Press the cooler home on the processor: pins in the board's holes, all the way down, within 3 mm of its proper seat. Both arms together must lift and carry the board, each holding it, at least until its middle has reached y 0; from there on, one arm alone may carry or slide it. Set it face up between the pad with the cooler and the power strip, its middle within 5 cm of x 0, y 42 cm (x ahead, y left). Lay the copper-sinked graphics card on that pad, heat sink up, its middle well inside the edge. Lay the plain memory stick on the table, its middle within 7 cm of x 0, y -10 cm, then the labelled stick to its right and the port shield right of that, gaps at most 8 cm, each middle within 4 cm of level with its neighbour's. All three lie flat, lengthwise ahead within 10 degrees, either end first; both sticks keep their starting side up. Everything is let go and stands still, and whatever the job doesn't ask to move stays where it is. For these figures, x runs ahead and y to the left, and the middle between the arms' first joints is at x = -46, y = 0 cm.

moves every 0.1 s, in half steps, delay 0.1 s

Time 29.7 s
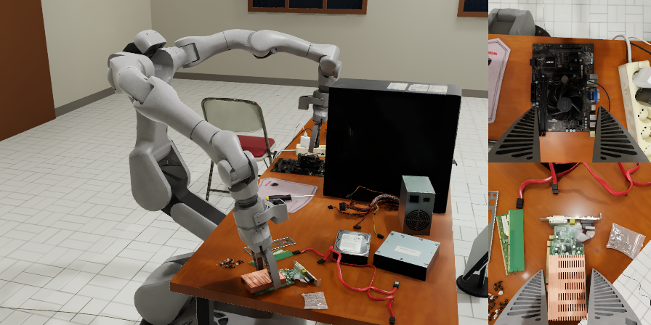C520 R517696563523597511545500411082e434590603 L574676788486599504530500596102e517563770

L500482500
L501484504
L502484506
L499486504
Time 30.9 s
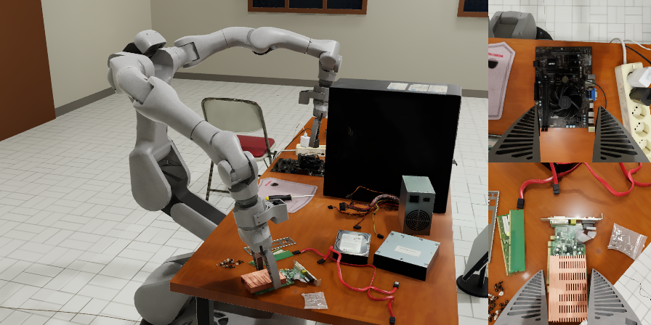C520 R517696564523597511545500411082e434590603 L574671788486599503530501596102e516561769

hold
hold
hold
hold
R500500500500500500460
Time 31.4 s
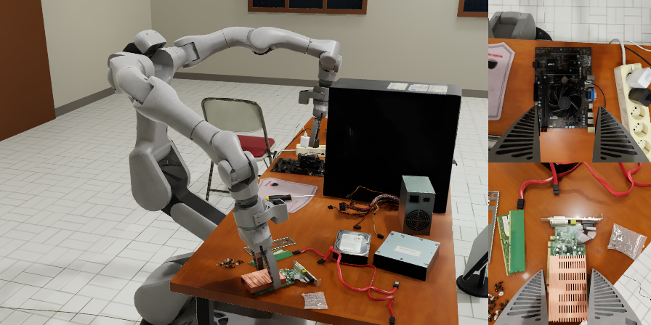C520 R518696564523597511545500411082e434590603 L574671788486599504529500596102e516561769

R500500500500500500460
R500500500500500500460
R499500498500500500460
R499500498500500500460
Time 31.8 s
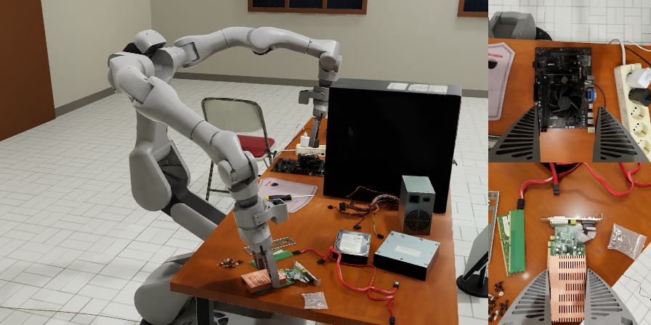C520 R518696564523597511545500411066e434590603 L574671788486599504529500596102e516561769

hold
hold
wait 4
R501470504
R502440506
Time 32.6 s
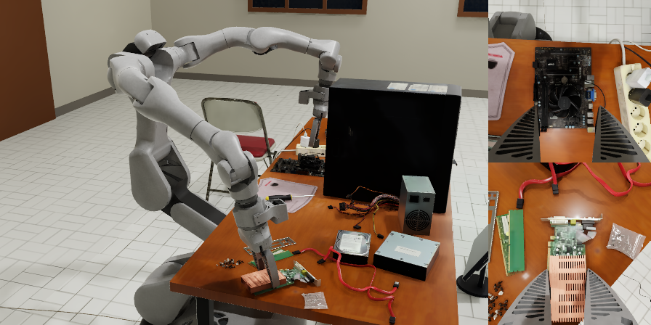C520 R518695564523597512545500411066e433589603 L574671788486599504529500596102e516561769

R502420533
R503416567
R508440599
R510470615
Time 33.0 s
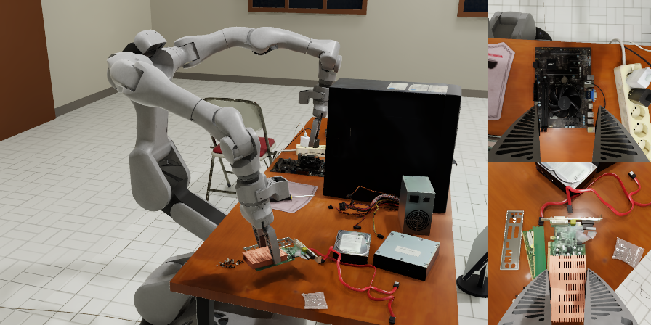C520 R519682575523597512546500411066e428579600 L574671788486599504529500596102e516561769

R504488628e479498495
R506488628e493510498
R493506626
R493508626
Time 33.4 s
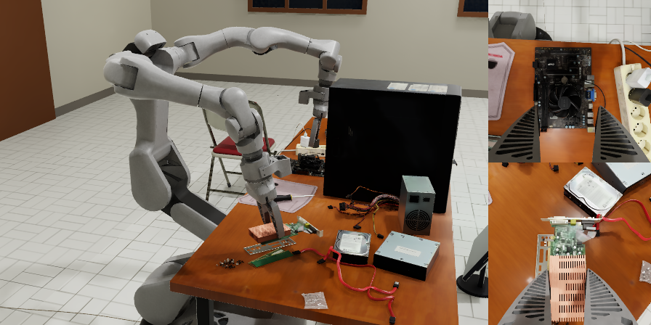C520 R523678602525596512545500411066e425577600 L574671788486599504529500596102e516561769

R499504626
R499506626
R499506626
R501508625e554516519
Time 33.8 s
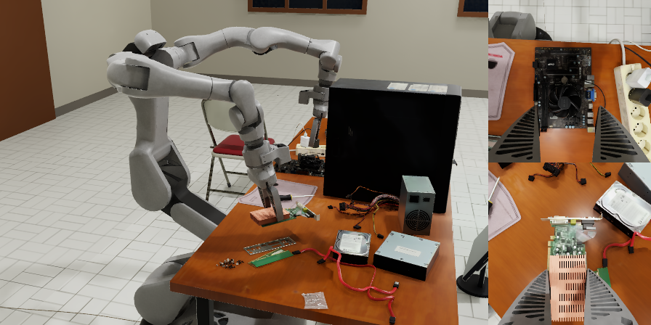C520 R524678629524596512544500410066e431577601 L574671788486599504529500596102e516561769

R501508625e558516524
R495516627
R502512627
R511506630
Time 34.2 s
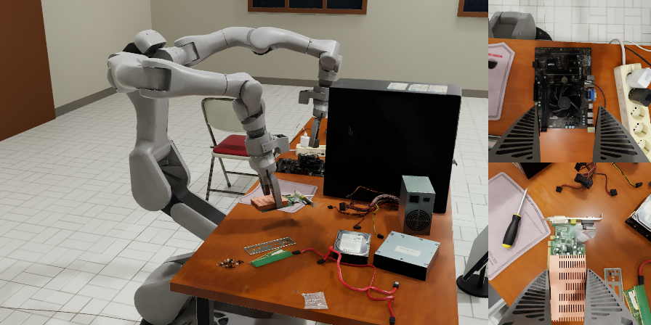C520 R525679658523597512544501410066e444578607 L574671788486599504529500596102e516561769

R512506632
R510508633
R509512631
R509514629e570518570
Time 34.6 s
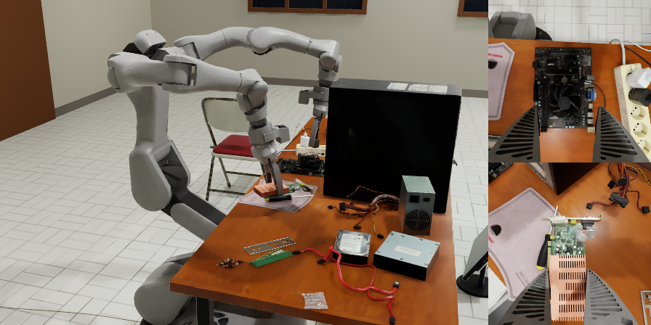C520 R528679682523596512544501410066e456578616 L574671788486599504529500596102e516561769

R507512630e567520580
R504512635
R508512633
R510512633
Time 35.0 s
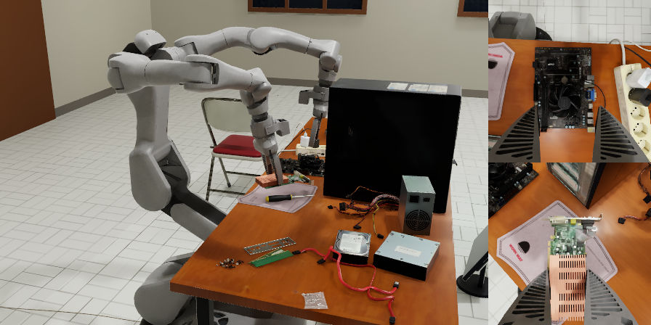C520 R530681708523597512544500410066e469580631 L574671788486599504529500596102e516561769

R504544588
R499572545e516528545
R498566511e508516523
R499538504
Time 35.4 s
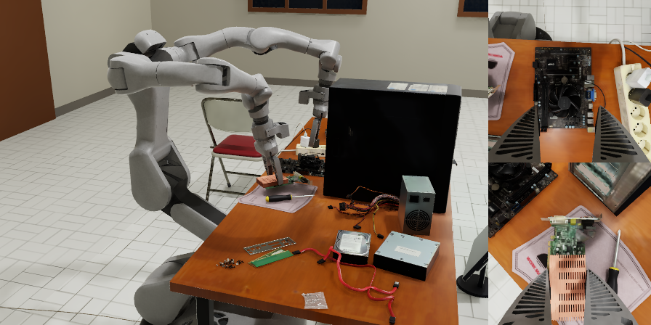C520 R530689724523597512545500411066e475584644 L574671788486599504529500596102e516561769

R503524497
R500522494
R500514494
R500508494e501492504
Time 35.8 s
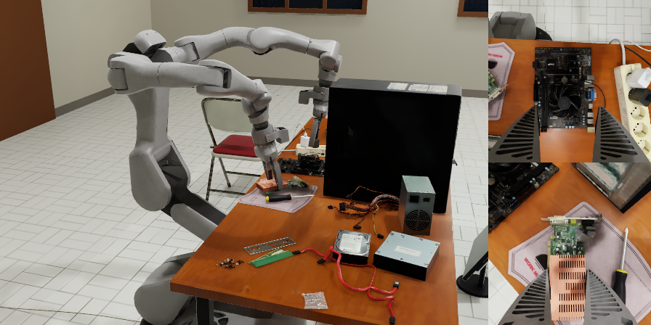C520 R531694724523597512545501411066e475586645 L574671788486599504529500596102e516561769

R501504496e501490504
R503498497
R501500496
R502500495
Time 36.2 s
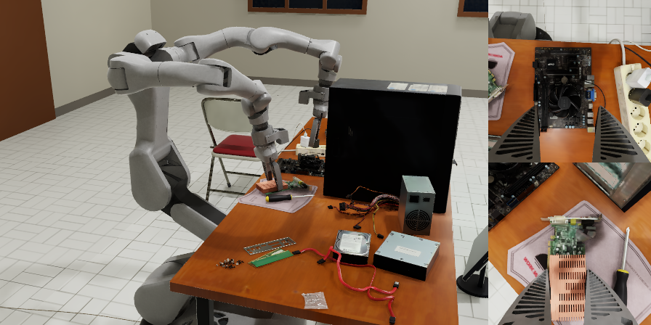C520 R530694724523597512545500411066e475585646 L574671788486599504529500596102e516561769

R501500496
R501502496
hold
hold
hold
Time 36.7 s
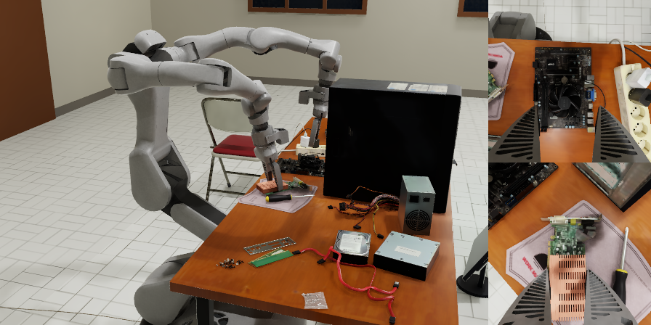C520 R531694724523597512545500411066e475585646 L574671788486599504529500596102e516561769

hold
R500500500500500500514
R500500500500500500514
R500500500500500500514
R500500500500500500505
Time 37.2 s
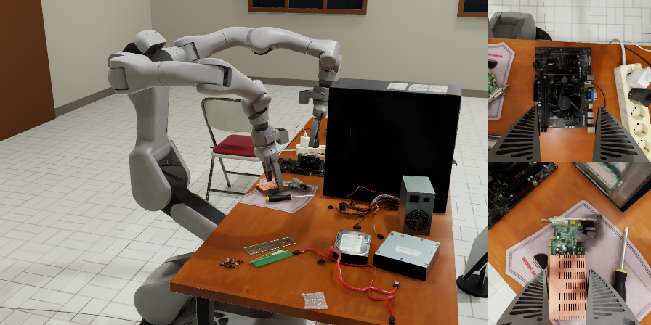C520 R531694724523597511545500411077e475585646 L574671788486599504529500596102e516561769

hold
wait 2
R499472496
R499446492
R501434451499498503500
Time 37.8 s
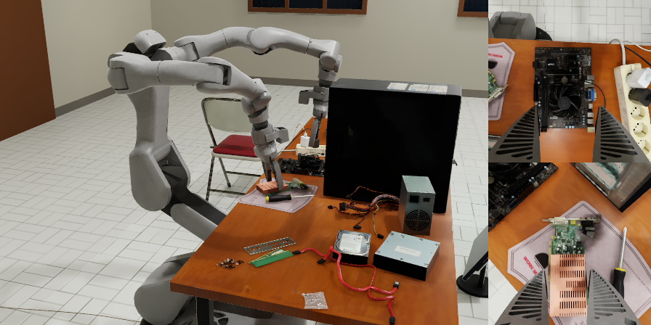C520 R530692724523597512545500411079e475583644 L574671788486599504529500596102e516561769

R498436411
R496458384497498503500
R495482376497496503500
R493496369
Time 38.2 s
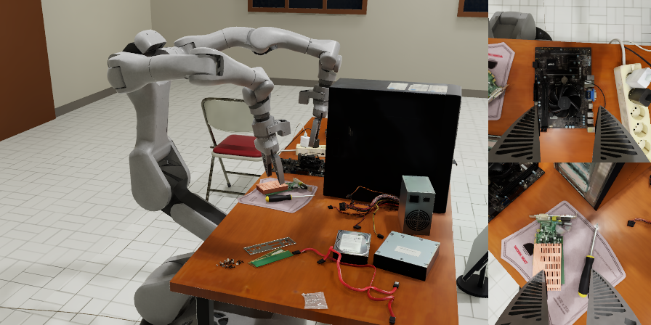C520 R530682707521597511547500412079e470576634 L574671788486599504529500596102e516561769

R490498367498498505500
R490500367498498505500e452518439
R492502367498498505500e450522444
R485508371500500506500
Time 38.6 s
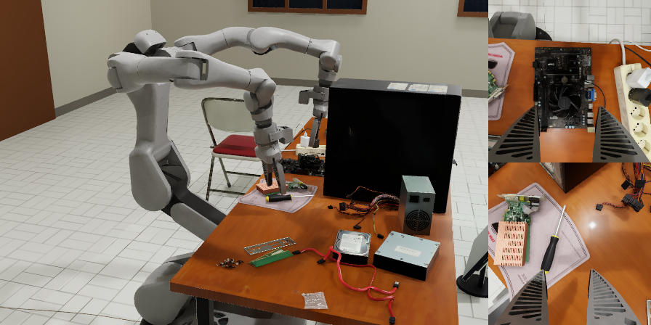C520 R529681681518598510549499413079e461576621 L574671788486599504529500596102e516561769

R485510371500500506500
R488510373
R486514373501498504500
R486516375
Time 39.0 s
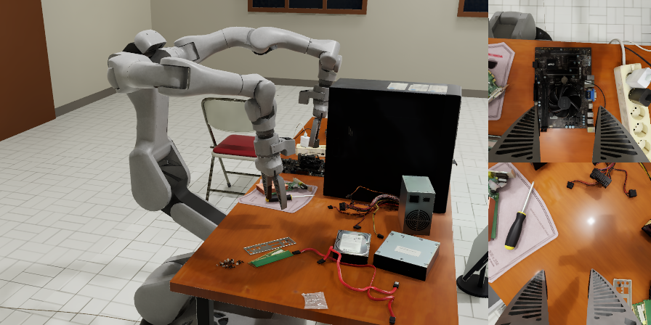C520 R527683655516598510551501414079e451579612 L574671788486599504529500596102e516561769

R484518376502500506500e456496473
R486522375504498505500e462494478
R502512378
R500514379504498499500
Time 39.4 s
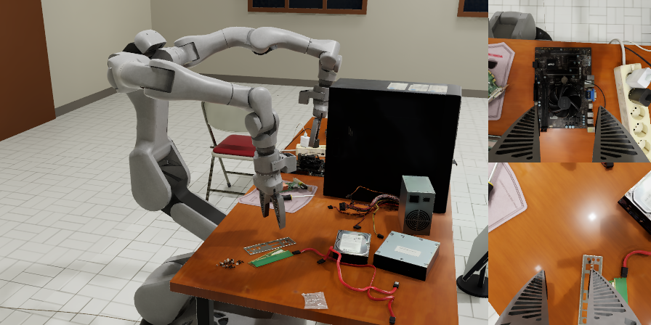C520 R524688629512599512553504415079e442580606 L574671788486599504529500596102e516561769

R498516377504498501500
R499516387
R499518398502498499500e497532499
R495518423e501534502
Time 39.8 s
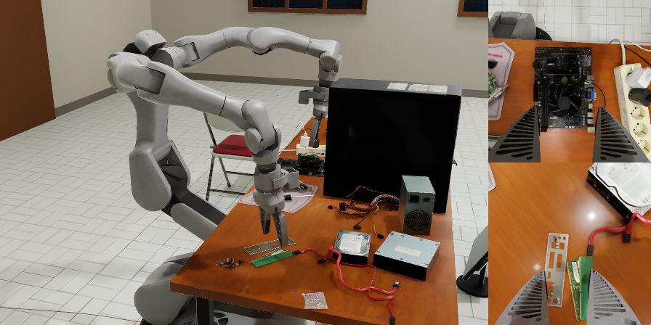C520 R524690605511598514554506416079e439581604 L574671788486599504529500596102e516561769

R492520443503500503500
R496512472
R499506492
R498504501
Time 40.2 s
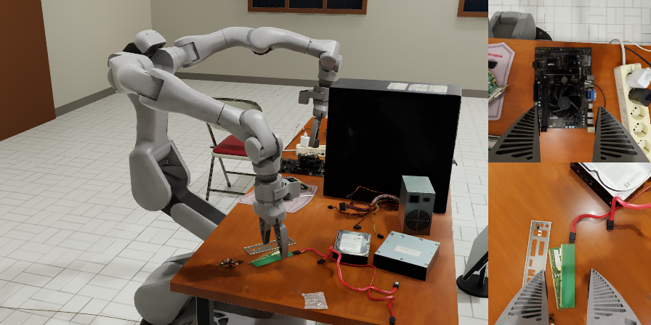C520 R523692596511598516555507417079e439585605 L574671788486599504529500596102e516561769

R497504499
R497504499
R497504499
R497504499
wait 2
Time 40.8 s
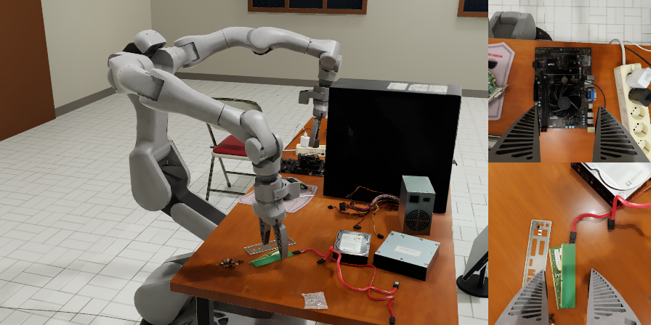C520 R523693596510598516555508417079e439586605 L574671788486599504529500596102e516561769

hold
hold
R501504502500500500460
R501508502500500500460
R503510503499500498474
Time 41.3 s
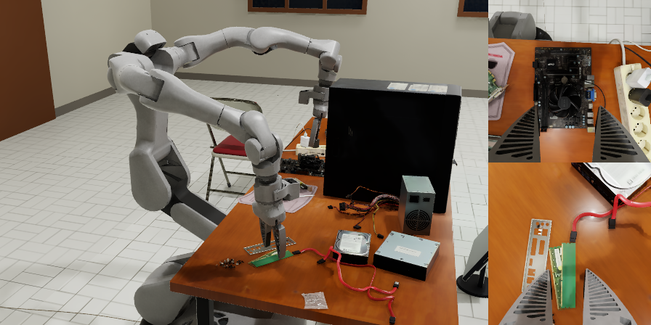C520 R523694596510598516555508417048e439586605 L574671788486599504529500596102e516561769

R503510503
R505506507
R505506507
R506506506
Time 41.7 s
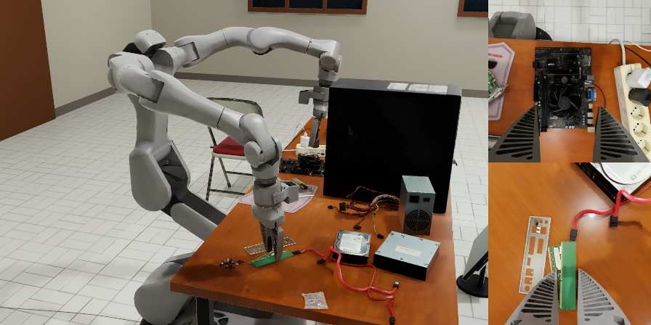C520 R522696596510598515555507417034e439587605 L574671788486599504529500596102e516561769

R506506504
R506504504
R506504504
R508502505
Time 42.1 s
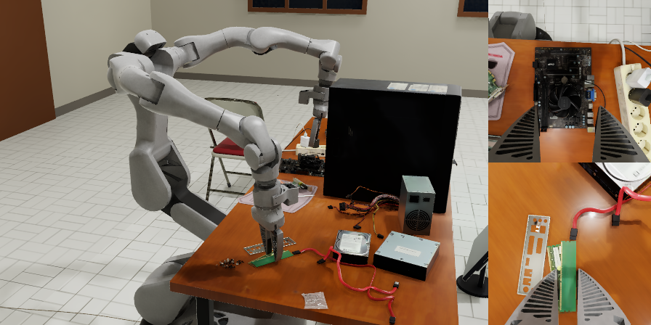C520 R522697596510598515555507417034e439588605 L574671788486599504529500596102e516561769

R508502505
R506502504
R506502504
R506500504
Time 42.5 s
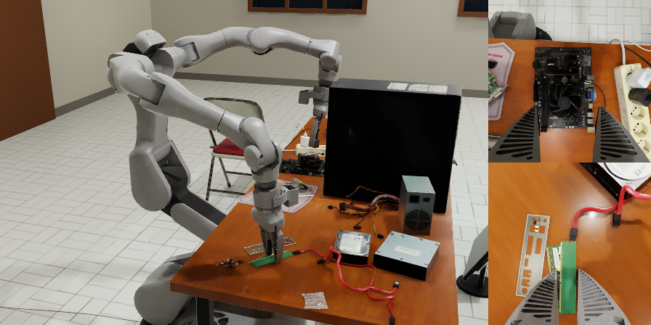C520 R522698596510598515555507417034e439588605 L574671788486599504529500596102e516561769

R500500500
hold
R500498500
R501496502
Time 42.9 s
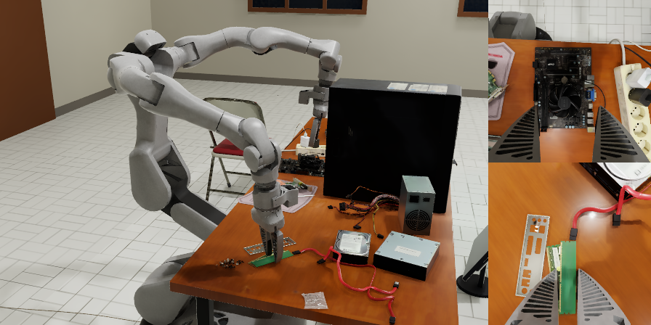C520 R522698596511598515555507417034e439588605 L574671788486599504529500596102e516561769

R503494501
R503494501
R502496499
R502498499
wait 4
R503500503499502503500
R505500507
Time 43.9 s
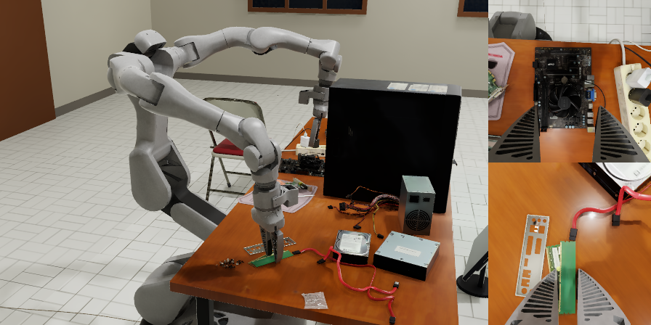C520 R522698595510598515555507417034e439588605 L574671788486599504529500596102e516561769

R503502508
R501502504
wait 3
R501502504501502497500
hold
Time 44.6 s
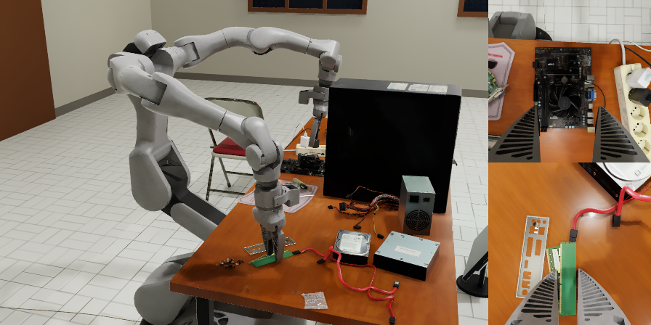C520 R523698596510598515554507416034e440588606 L574671788486599504529500596102e516561769

hold
hold
hold
R502502499
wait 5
R500502500500498500489
R499502498500498500489
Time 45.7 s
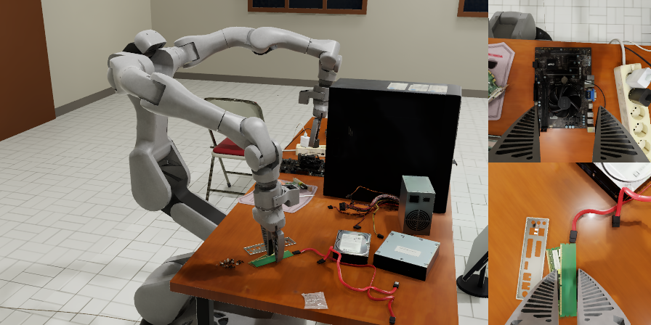C520 R523698596511598515554507416031e440588605 L574671788486599504529500596102e516561769

R500502500500498500495
hold
hold
hold
R497502499500500500506
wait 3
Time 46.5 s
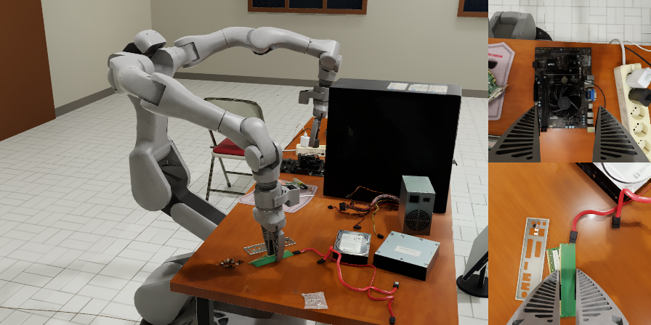C520 R523698597511598515554507416027e440588605 L574671788486599504529500596102e516561769

hold
R497498499
R497494499
R498472511500504500500
R499448522500510500500
R501456566500528500500
R502474604500544500500
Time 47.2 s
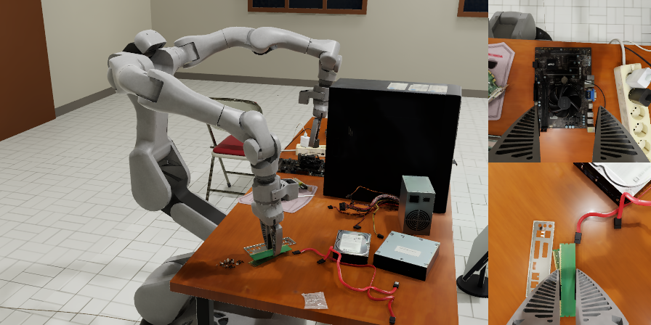C520 R523694601512598515549507413027e438586604 L574671788486599504529500596102e516561769

R484492619501548502500
R472504617499548504500e496538501
R470508628499552504500e496530501
R471504647500558506500e496520501
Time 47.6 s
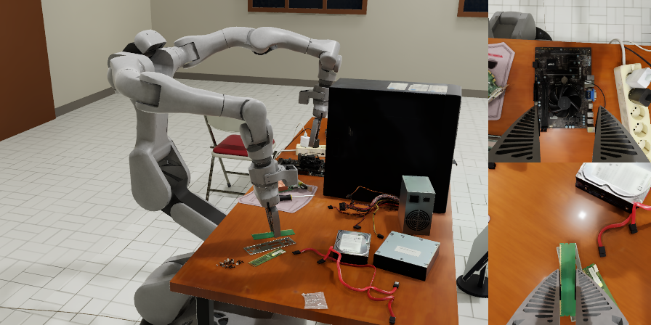C520 R524691621517598512523507403027e437588604 L574671788486599504529500596102e516561769

R474496663498564505500
R472492674498572507500
R458500671498576511500
R451506658498574513500
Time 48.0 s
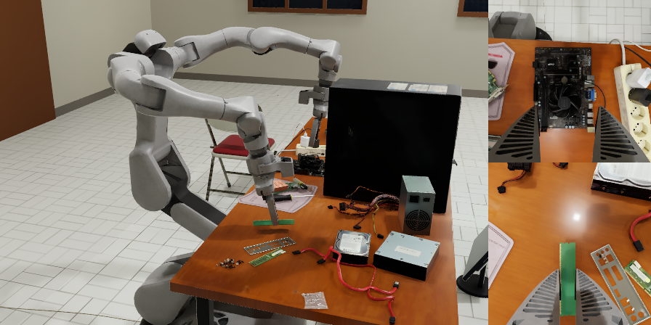C520 R526691645523597508495509401027e438590605 L574671788486599504529500596102e516561769

R453524604498550511500
R465538555499524509500
R484530521499506504500e518484508
R495518504e514468503
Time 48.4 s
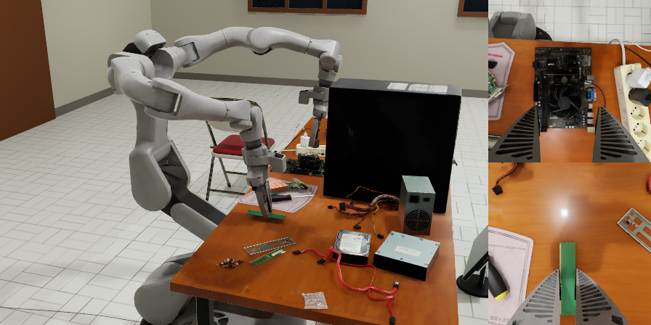C520 R519696662518598501467507406027e442592607 L574671788486599504529500596102e516561769

R513492502
R511490500
R503494501
R501496502
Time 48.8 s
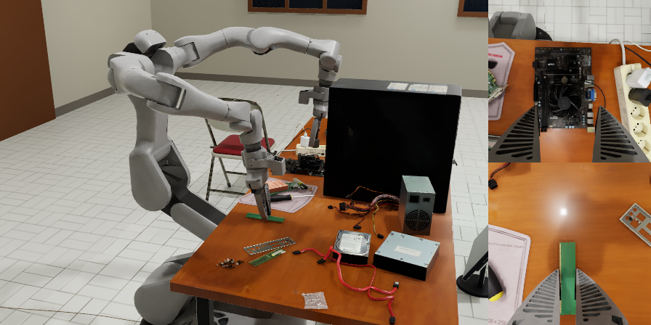C520 R520697662518598501467507406027e444589608 L574671788486599504529500596102e516561769

hold
hold
hold
hold
hold
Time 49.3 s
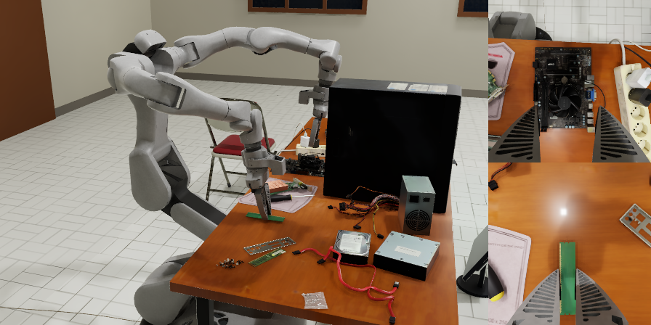C520 R520697662518598501467507406027e444589608 L574671788486599504529500596102e516561769

hold
R500500500500500500514
R500500500500500500508
hold
hold
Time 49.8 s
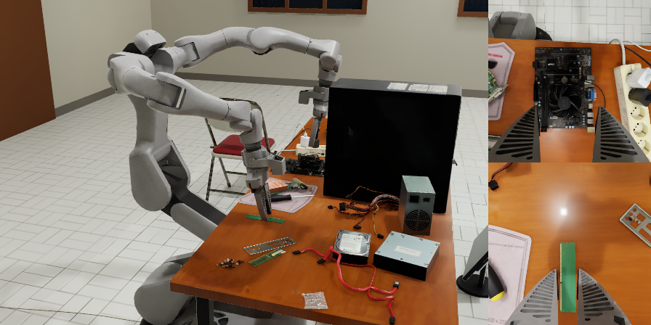C520 R520697663518598501467507406036e444588607 L574671788486599504529500596102e516561769

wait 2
R501474491500496500500
R500448483499492498500
R501448440496472495500
R503458403493454492500e455454476
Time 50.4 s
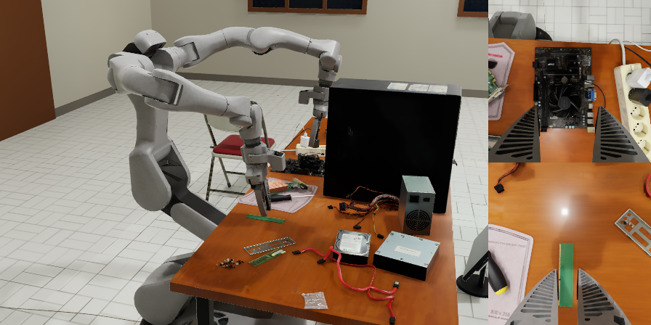C520 R520692660519598502473507404035e442585606 L574671788486599504529500596102e516561769

R500476379491448493500e453468477
R504478377491446493500
R495494376492448496500
R490502378496448499500
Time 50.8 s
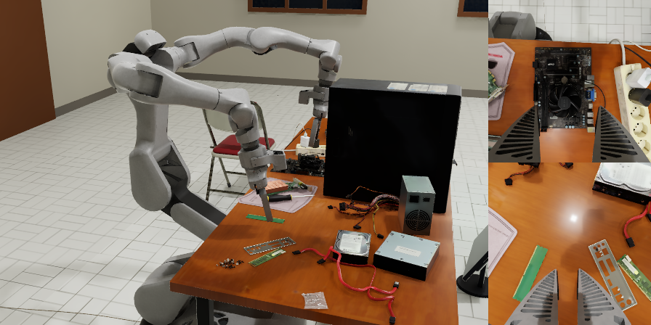C520 R521687638524597505512502401035e433581602 L574671788486599504529500596102e516561769

R486514380496448501500
R483522372496444501500
R481528366497442503500e467512491
R487524366498438501500e476514494
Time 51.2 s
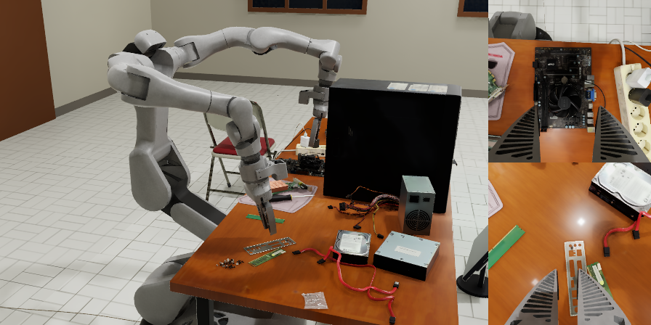C520 R521690619523597510541499409035e428582600 L574671788486599504529500596102e516561769

R482522385497446503500e486516497
R477522408498458505500
R489514459501484502500
R498506490
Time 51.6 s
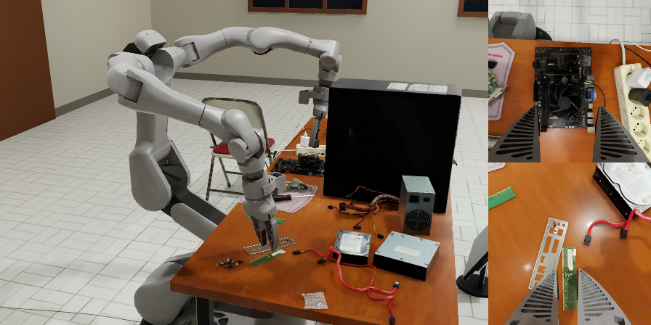C520 R519692600519597516566499425035e426584600 L574671788486599504529500596102e516561769

R496504495
R496504495
R498504494
R498504494
R499504496
hold
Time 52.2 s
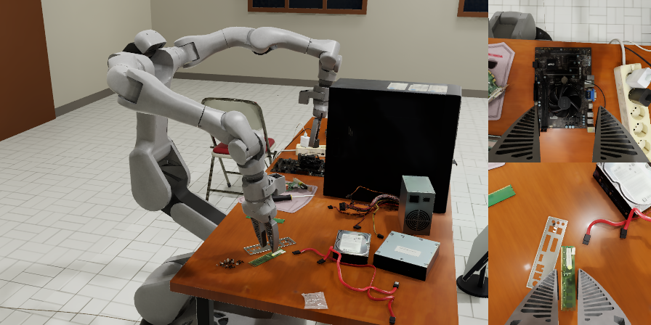C520 R519693600519597516567499426035e426585600 L574671788486599504529500596102e516561769

hold
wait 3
R502510499
R502520499
R501522502
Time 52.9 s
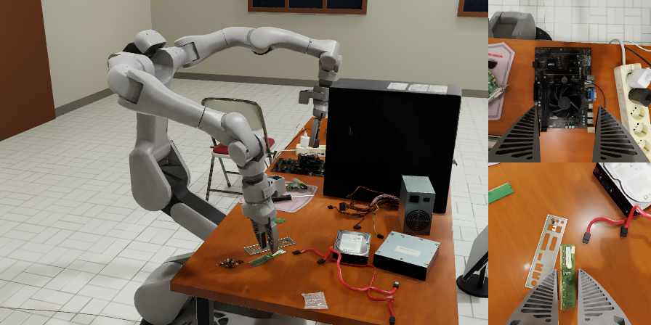C520 R519695599519597515567499426035e426586600 L574671788486599504529500596102e516561769

R501518504
R504510505
R504506505
R504502505
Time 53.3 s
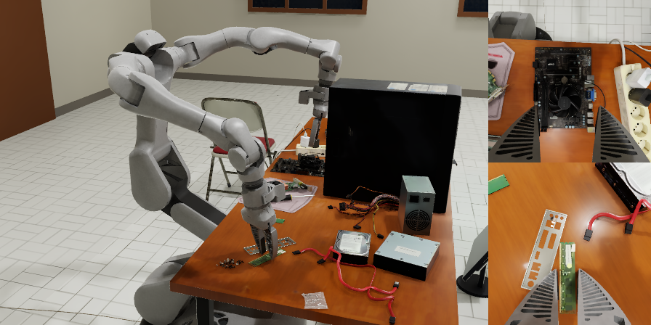C520 R519698599518597515567499426035e426587600 L574671788486599504529500596102e516561769

R504500505
R505498507
R506498506
R506498504
R504498505
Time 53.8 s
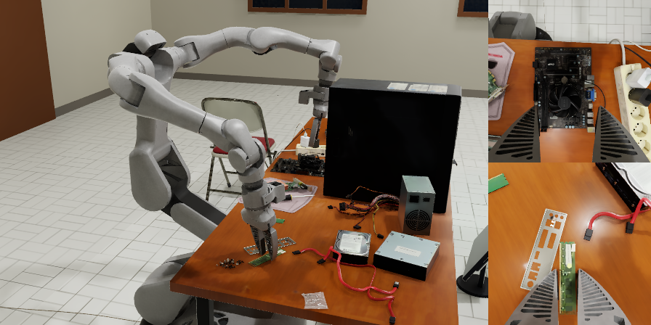C520 R519699599518597515567499426035e427587600 L574671788486599504529500596102e516561769

R505498507
R506498506
R506498504
R505498507
R506498506500500500494
R506498506500500500494
R504494505
R501494504
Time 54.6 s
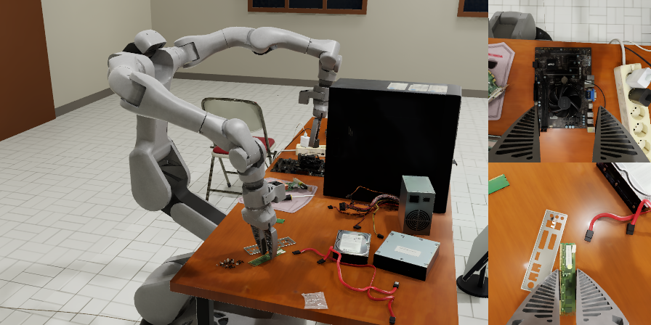C520 R519699599518597515567499426028e427587600 L574671788486599504529500596102e516561769

R501494502
R502494499
R502496499
R503496501
R503496501
R503496501
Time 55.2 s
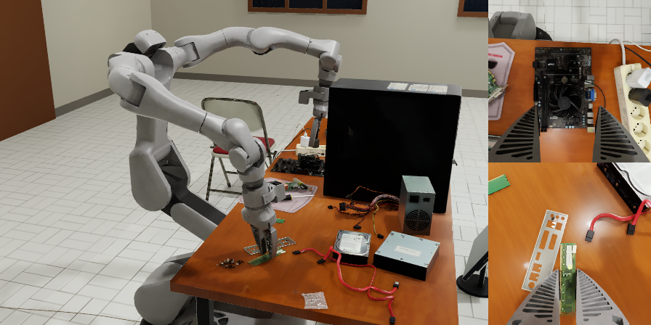C520 R519698600518597515567499426028e427587600 L574671788486599504529500596102e516561769

R503496501
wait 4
R502502499
R504504499501500497500
R502504499
R498504501
